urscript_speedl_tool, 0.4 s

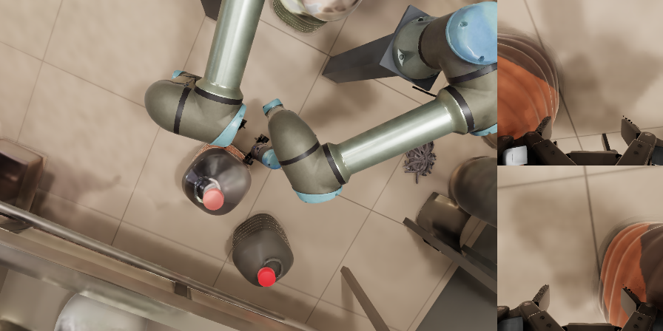R 75 1402 -237, -24 97 -2, -58 -16 -80, 87. L 13 1357 -173, 30 90 -30, 63 5 77, 87. Camera 1531, 4 97 -22, 100 -5 0

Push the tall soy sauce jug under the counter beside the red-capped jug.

speedl(in_tool([0.003, -0.006, 0.009, 0.00, 0.00, 0.00]), a=5) # right
rq_move(0) # right
speedl(in_tool([0.002, 0.007, 0.008, 0.01, 0.00, 0.00]), a=5) # left
rq_move(2) # left
